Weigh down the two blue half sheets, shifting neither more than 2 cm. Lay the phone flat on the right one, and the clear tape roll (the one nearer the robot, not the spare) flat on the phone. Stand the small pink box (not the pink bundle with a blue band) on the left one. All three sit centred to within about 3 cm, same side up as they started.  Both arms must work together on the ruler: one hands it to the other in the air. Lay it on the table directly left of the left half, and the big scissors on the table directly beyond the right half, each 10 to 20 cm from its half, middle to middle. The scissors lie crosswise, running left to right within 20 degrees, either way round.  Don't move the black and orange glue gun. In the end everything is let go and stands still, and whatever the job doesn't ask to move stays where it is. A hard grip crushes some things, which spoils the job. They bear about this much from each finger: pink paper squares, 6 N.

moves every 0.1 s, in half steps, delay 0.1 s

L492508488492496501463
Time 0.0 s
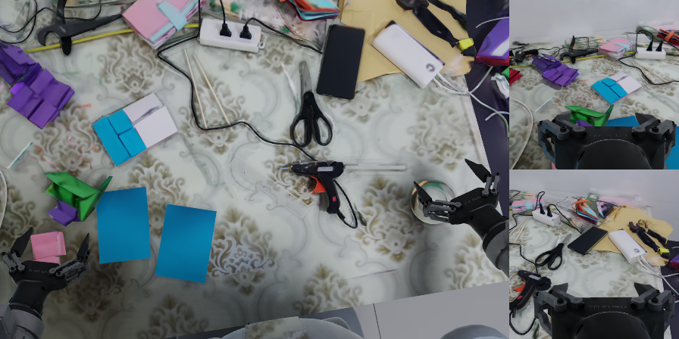C579 R582751305471561574592497538102e596710160 L411748277510557581599497490102e434702131

L481518478482492501463
L470528464469486503473e438450493
L464534453463480504492e355358493
L461542442457482503500
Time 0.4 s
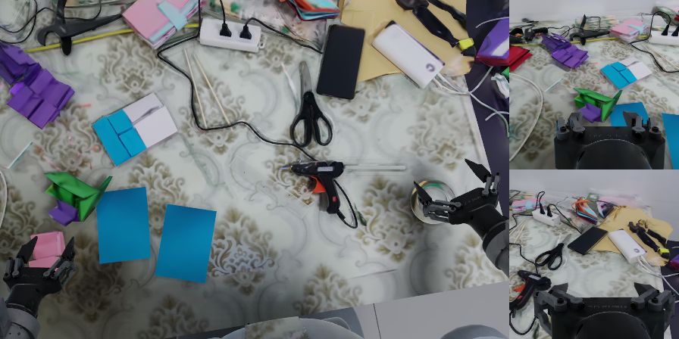C579 R582751305471561574592497538102e596710160 L405752272502570572600496501066e425694132

L461550434451482502500
L456546439453482502500e355350586
L457544442454484498500e386388594
L463532457466488498500
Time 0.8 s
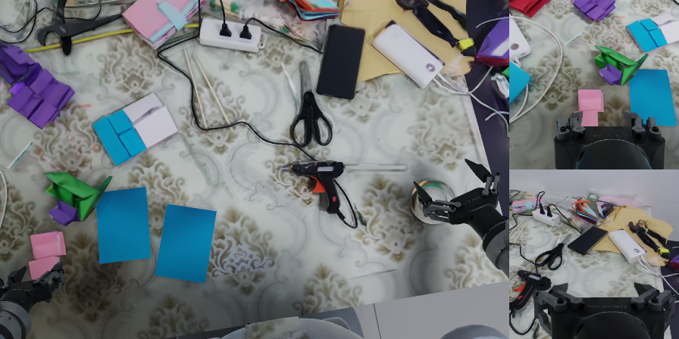C579 R582751305471561574592497538102e596710160 L398762259495590544599497516066e394662142

L467522470476490500500
L483514483487494502500
L490504496
hold
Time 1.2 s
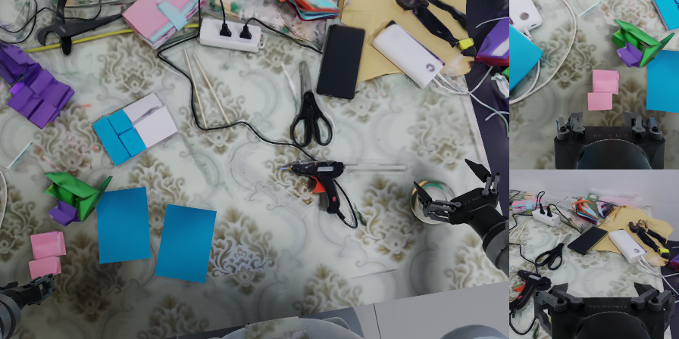C579 R582751305471561574592497538102e596710160 L393766254493595530597500523066e384653153

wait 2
L497526508498504500495
L493548517498510500495
L491566519498506500495e471536538
L491572517500500500495e473542540
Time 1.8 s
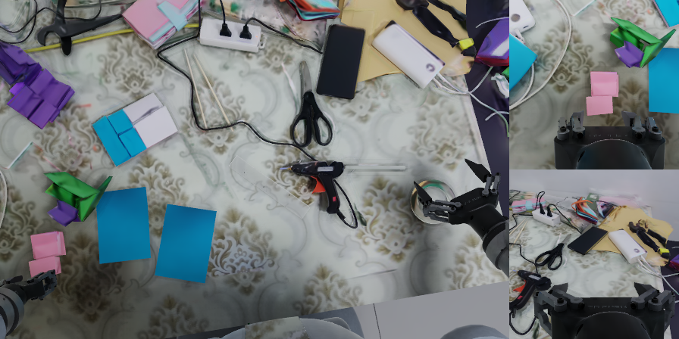C579 R582751305471561574592497538102e596710160 L393772257494595530598500518061e380655158

L495554517500500498495
L494536509498500500495
L495522507500498500495
L497516504500500500495e500516502
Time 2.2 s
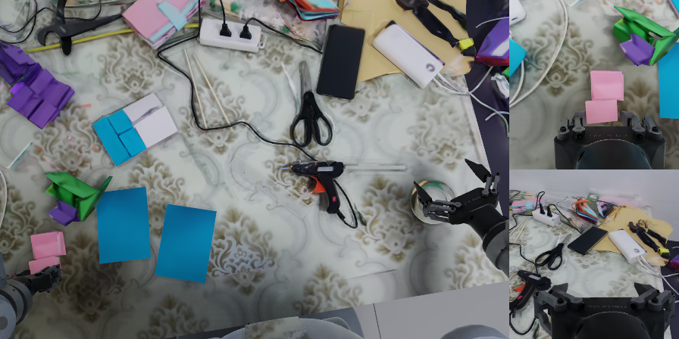C579 R582751305471561574592497538102e596710160 L392782260495595530598500518055e376660165

L498508502500500500495e503514496
L498502500500498500495
L498500500500498500495
L500500500500500500495
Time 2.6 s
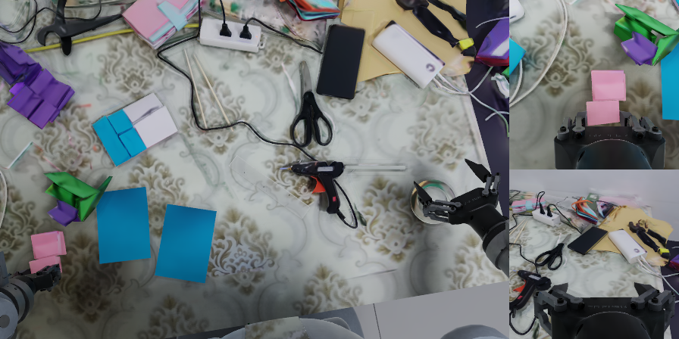C579 R582751305471561574592497538102e596710160 L392783260494595530598500518049e376661165

L500500500500500500495
hold
hold
hold
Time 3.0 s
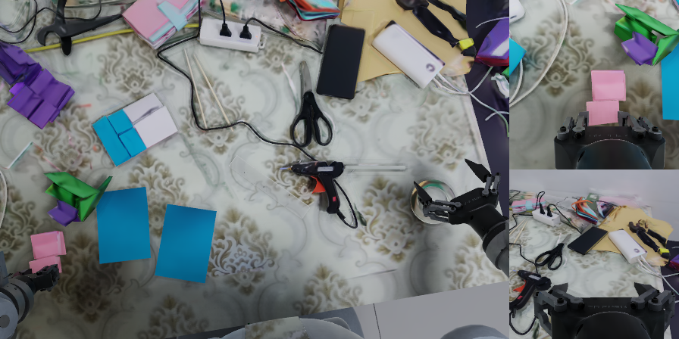C579 R582751305471561574592497538102e597710160 L392783260494595530598500518044e376661165

hold
R480506500492496497460 L504474499
R460510499485490493460 L507448495
R425512501476480488460e696388585 L541430507502502500500
R405520500469476482475e787294678 L575426511502506500500
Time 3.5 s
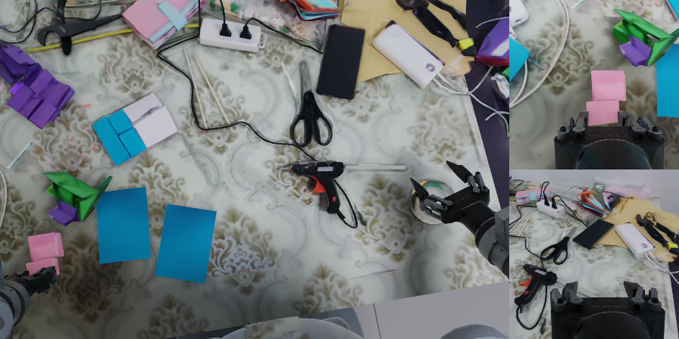C579 R577753306471566569591497541067e606706167 L393777259494595529598501519044e377661162

R378544477456468472487e776262790 L609454529502512498500
R366552464451464469495e691292871 L619488537502514498500
R360554455455462468500e596300913 L617512553500516498500
R366554454461460467500e490282937 L603524563500514500500
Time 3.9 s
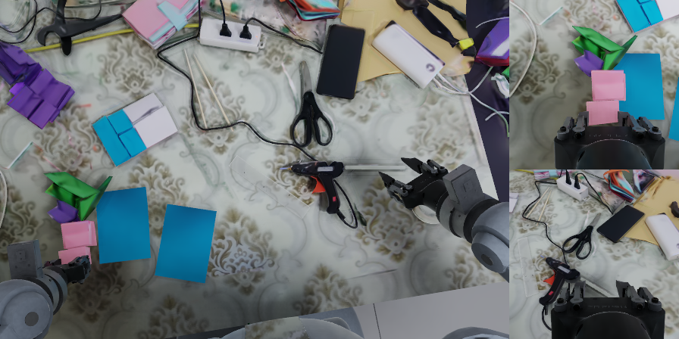C579 R559756306470582549585498553048e643674208 L414770265496595531599500512044e373662173

R364552452470460472500e406314898 L567524556500510500500
R386552456481464472500e354362826 L540520539498508500500
R395546459486466477500e339424746 L512510522
R397538460488470486500 L503504507
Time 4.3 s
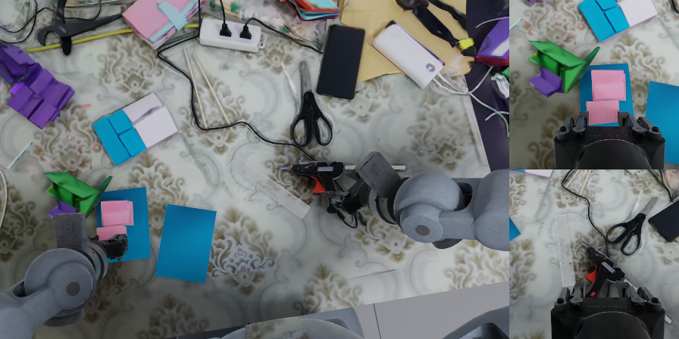C579 R534765298475593528570498571048e632646271 L427774275499595531600499506044e366661200

R425526475493480493500
R443518480497484495500
R473510491498494498500
R488502498
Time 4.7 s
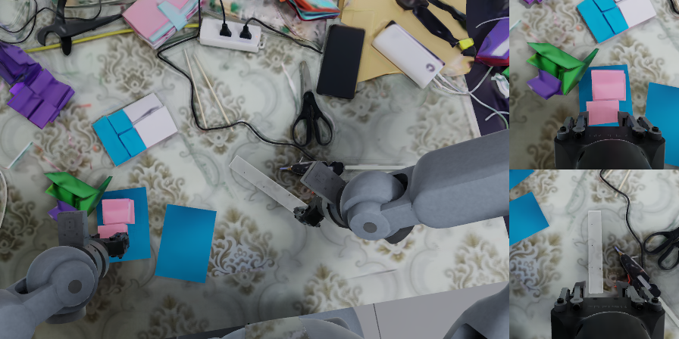C579 R520770292477595520560498580048e613645292 L427774276499595531600499506044e366661202

hold
hold
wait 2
L500516500
L500534500
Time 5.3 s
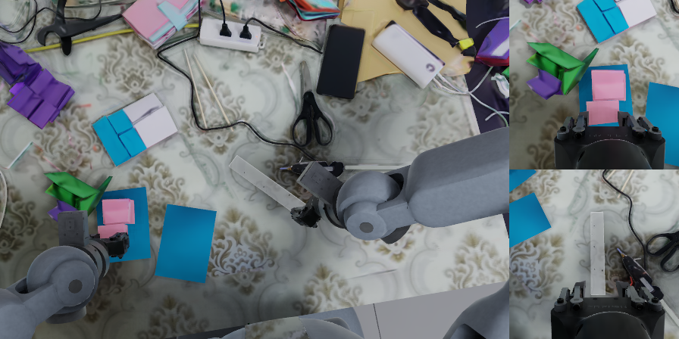C579 R519770292477595519560498580048e611645293 L427775276499595531600499506044e366661203

L498536500
L498530500
L498520500e501490531
L500514500e501488527
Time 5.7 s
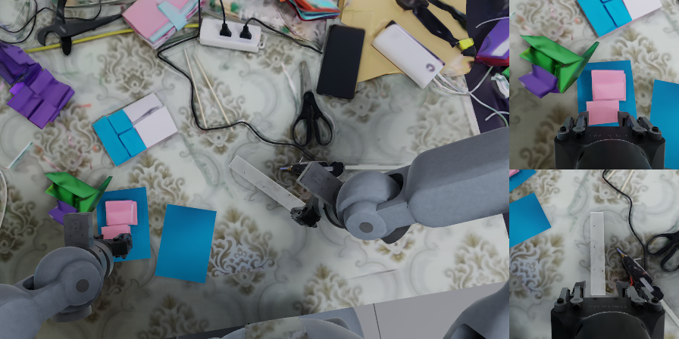C579 R519770292477595519560498580048e611645293 L427781276499595530600499506044e366661208

L497504504
hold
hold
hold
R488524508 L500498502502500500520
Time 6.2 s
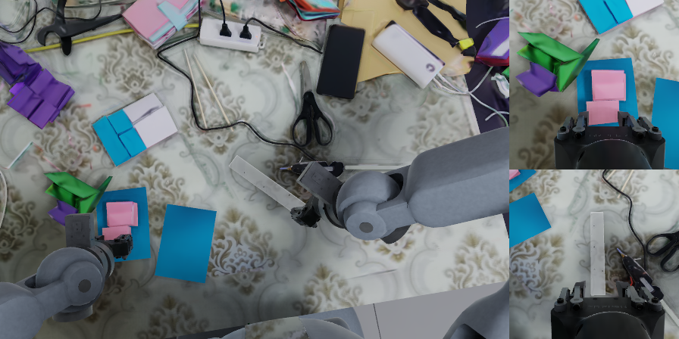C579 R519770292477595519560498580048e610646294 L427782276499595530600500506044e366660211

R477548514 L500498502502500500520
R472568519 L502478498500500500514
R470574521 L502458498
R479560515 L507426507
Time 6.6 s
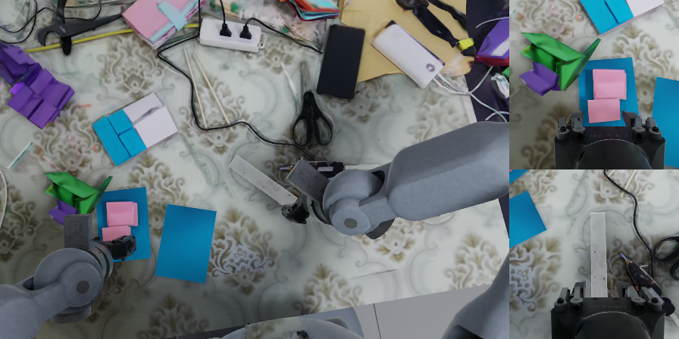C579 R515780295477595520560498580048e604652299 L427780275498595530600500506064e366660208

R488542508 L510406512502504500500
R493524503 L523416530510524500500
R496516501e478498510 L529438546514542498500
R498506502500498500468e478488510 L522460536509536497500
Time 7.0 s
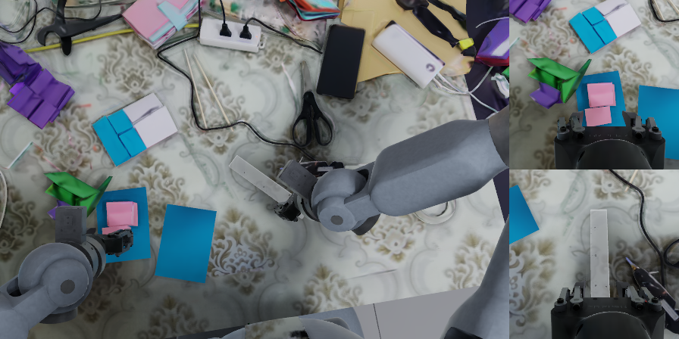C579 R512788297477595520560498580048e599657302 L430765278502594533600500493064e366661197

R502502502500498498468 L513472533506524499500
R502500502500500498478 L502486521506510501500
R504502501500500500488 L498494510
R504502501500500500488
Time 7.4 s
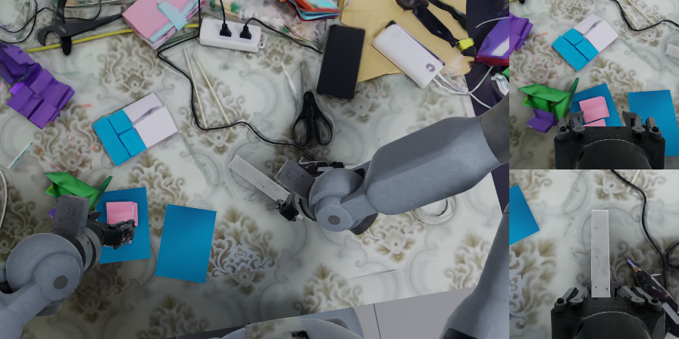C579 R511788297477595519560498580029e596656303 L432760283508593535598500478064e366661195

R504500501500500500488
hold
hold
hold
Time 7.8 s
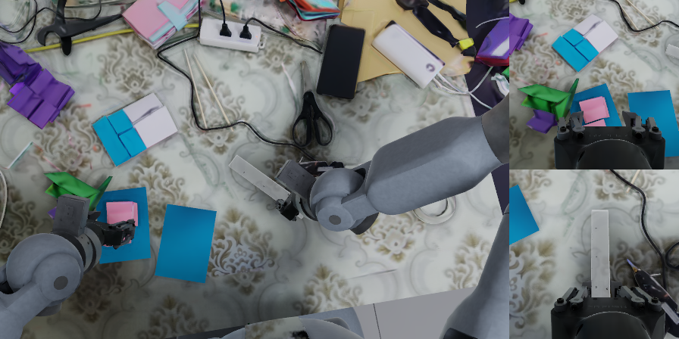C579 R512788297477595520560498580029e597655303 L432760283508593536598500478064e366661196

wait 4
R503476496 L509500506500514498500
R505452495 L520504516504522501500
R500462498 L511504508500516502500
R495484503 L499500496496508499500
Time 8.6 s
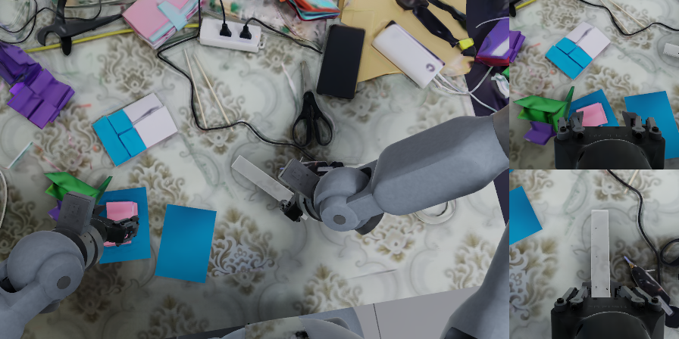C579 R513784296477596519559498580029e598652302 L434760286511592538595501470064e366660198

R468464509500488500490 L510496510499530496500e501438529
R440430516500476500490 L524496523503554494500e505396564
R401432533504458503490 L521498532504566499500e515372590
R386456539504444503490 L511502530504562503500e525386598
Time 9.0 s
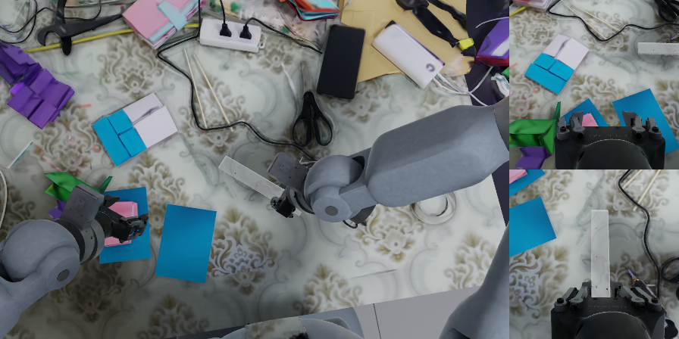C579 R506775297476596514548499588029e594645303 L441759289523591535585499447064e367649207

R387468545504444503490 L521502532502558498500
R390470546504448503490e386444513 L525500533503558496500
R415476536504462503490e398446504 L522500536503558496492
R443482533506474499490 L524502537503556496492e539468590
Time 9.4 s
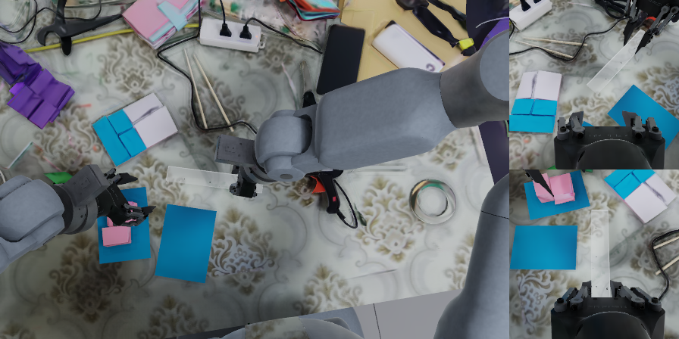C579 R484769302470595503511500599029e577637306 L447758295539589523552499414063e373633226

R473494516502488498490 L524502539503556496494
R486496510 L524504537503556496500
R494496501 L533516542502548498500
R494498499e485484495 L545526546500540498500
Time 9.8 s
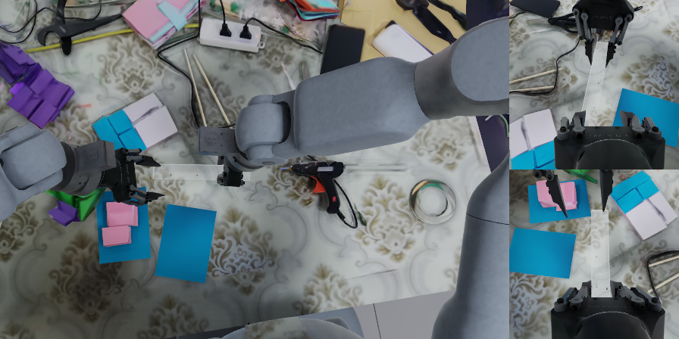C579 R480768305471596503503498600029e569634306 L455759302549587506512500401056e381629244

R494498499e483482495 L540536529500522500500
R496498499 L524542514e515532539
R496498499 L511528498e500524514
R496498499 L504508501
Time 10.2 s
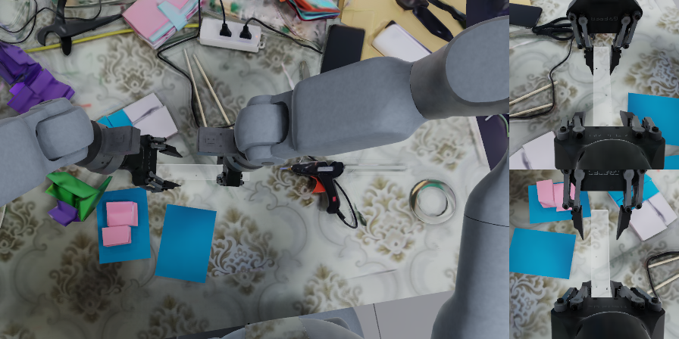C579 R479768305471596503502498600029e567632306 L462765306550587499498500400056e388633258

L497500506
L496502501
hold
hold
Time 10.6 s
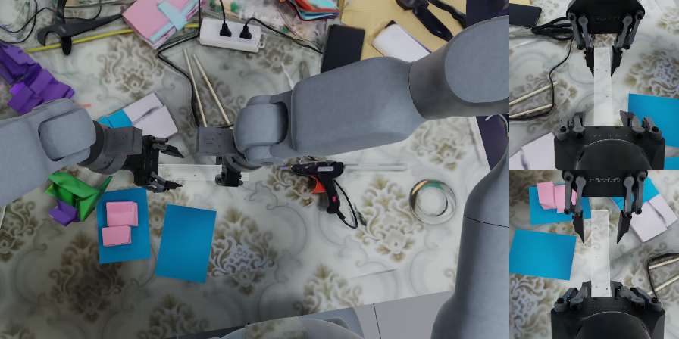C579 R479767305470595503502498600029e567632305 L463766306550587499498500400056e388634258

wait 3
L500500498500500500460
L500500498500500500460
L500500498500500500472
L500500500500500500487
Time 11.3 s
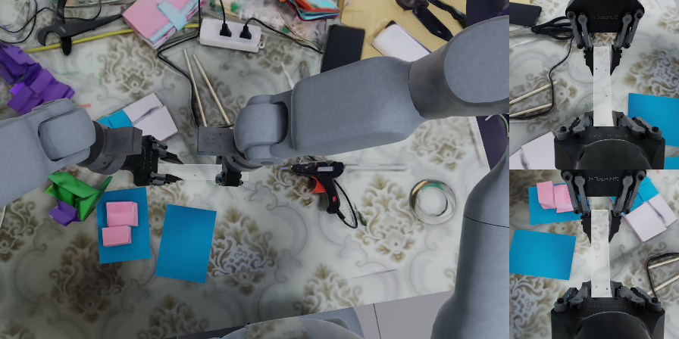C579 R479767305470596503502498600029e567632305 L462766306550587499498500400030e388634258

L500500500500500500487
L500500500500500500487
R500500500500500500540
R500500500500500500540
R510478502500500500540
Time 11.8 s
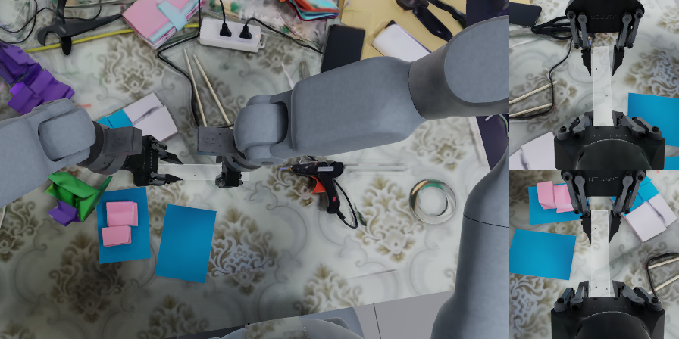C579 R479767305470596503502498600047e568631305 L462766306550587499498500400030e388634258

R521458506500500500540
R547452533501518504530 L478500500500496500490
R566458554501536506517 L453500500500492500490
R576478562501550504506e568470473 L420498492500478500490
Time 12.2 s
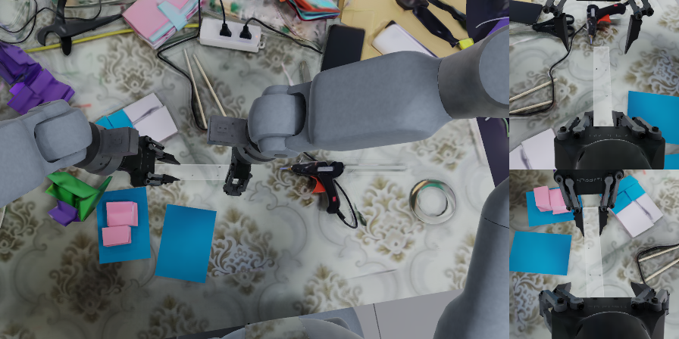C579 R485760309469595505511498599095e575626302 L459766306550587500500500400030e386634255

R572492563503558505500e553478475 L401498487500466500490
R575502560503558505500 L409500472500454500490
R573506558503556507500 L429498467500448498490e436532367
R571508557503556505500 L442498457499446496490e441548352
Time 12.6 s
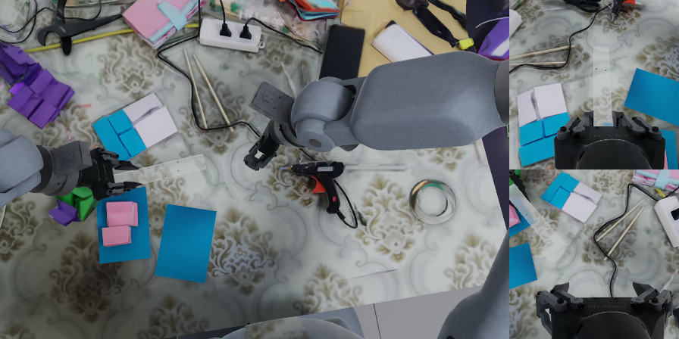C579 R500758323470593520551498586099e588624298 L440766303547587514528501404030e375637235

R572512555503558505500 L445498456500446498490
R572516553505558505500 L449496456500446498490
R574522552503556505500 L453494457501446496490
R573524549504556503500 L456494462503444496490
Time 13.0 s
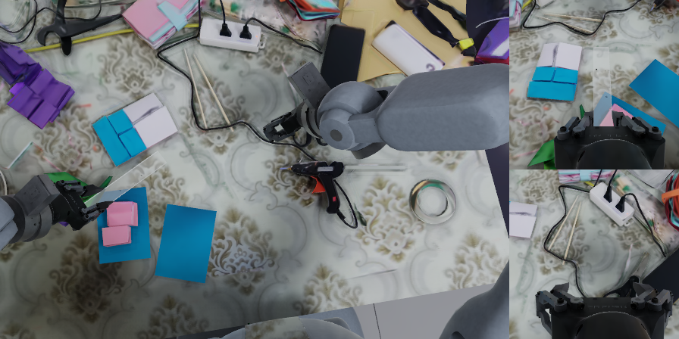C579 R514760336478591535582498557099e597628296 L426767294538587531563500423029e367647205

R574522556506558501500 L425496452500438502490e531368499
R570524553506558501500 L423502442498440502490
R570526555506558503500e521552506 L438502449498446500490
R566530552506556501500e519562507 L442500451498446500490
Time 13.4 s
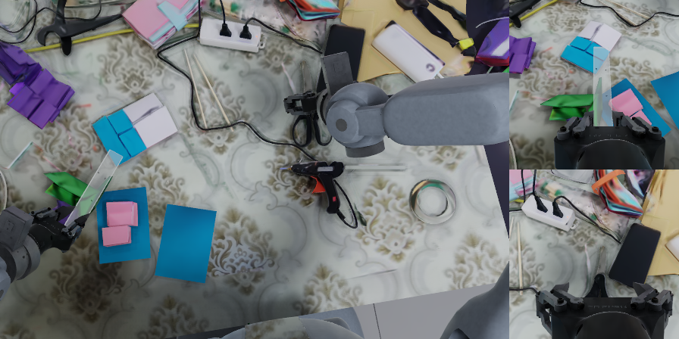C579 R530764347494589545598498517099e601635297 L412766285522586545590500457029e371629202

R566534550506556501500 L439498453500446500490
R546530537504542501500 L441500455500446500490
R538526529504532499500 L441504455498446500490
R516514515502516500500e514546500 L439524453500452500490
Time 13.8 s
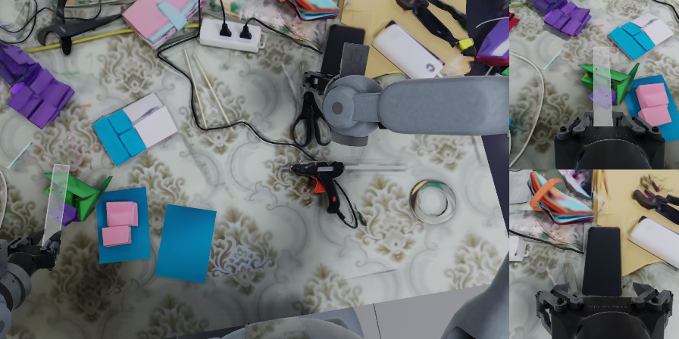C579 R542770356510587548598498482099e602645299 L398767276501587550600500498029e374623200

R504506503e525542494 L434542450500458500490
L458568460498476498490
L480584476500494500490
L492568486
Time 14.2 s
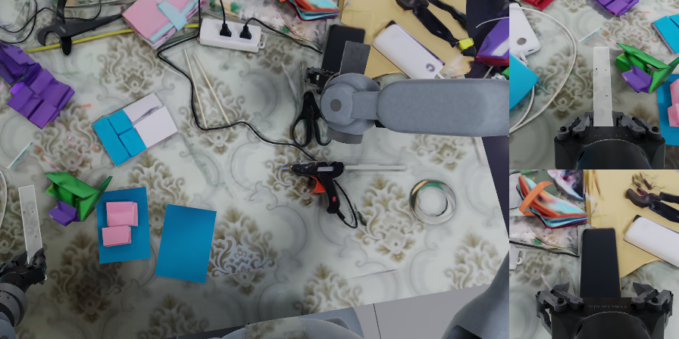C579 R543771357512587547597499478099e604651299 L389777267490587549598499521029e372629199

Re513522494 L492544490
Re515524495 L492524499
L496516497
L496508499
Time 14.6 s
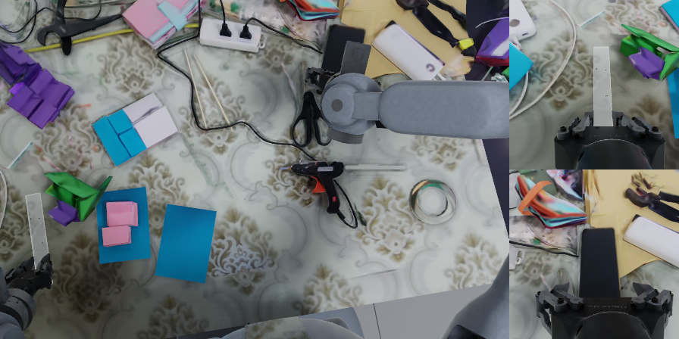C579 R543772357512587547597498478099e606653298 L388785266490587549598499521029e369638199

hold
hold
hold
hold
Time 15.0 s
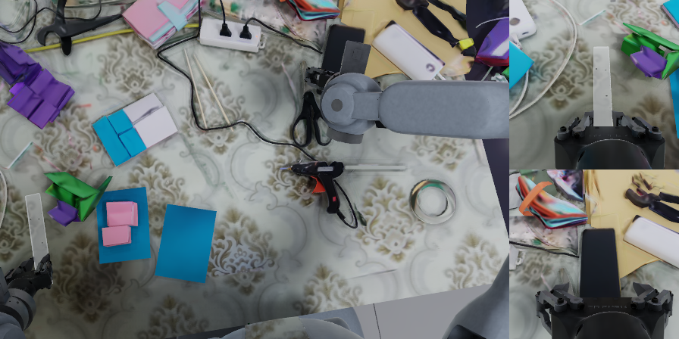C579 R543771357512587547597499478099e606653298 L388786266490587549598500521029e368639199

hold
hold
hold
R505522519 L500500500500500500523
R510544536 L500498500500500500523
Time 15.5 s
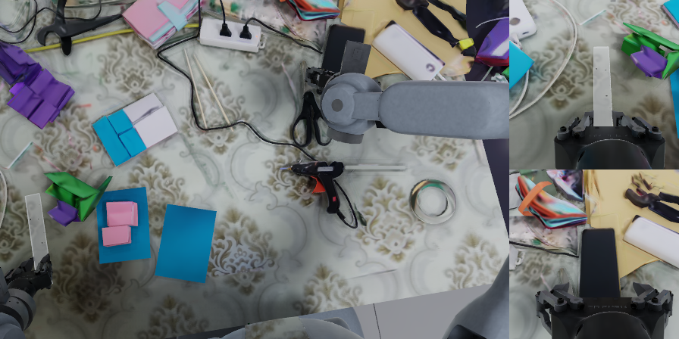C579 R543772358512587547597499478099e606654298 L388786266490587549598500521031e369638199

R514562547 L504478489500500500518
R515572551 L506458477500500500505
R512558539 L511430459
R508540524 L515412448
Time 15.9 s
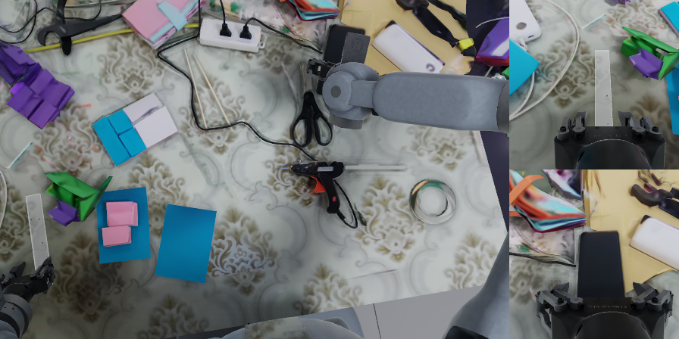C579 R545784367512587547597499477099e602660300 L388780262489586549598500521051e371631200

R502524513 L516422456
R501516506 L516442466
R498508502500498498467 L511470484
R496504499500498498467e487490506 L505490495
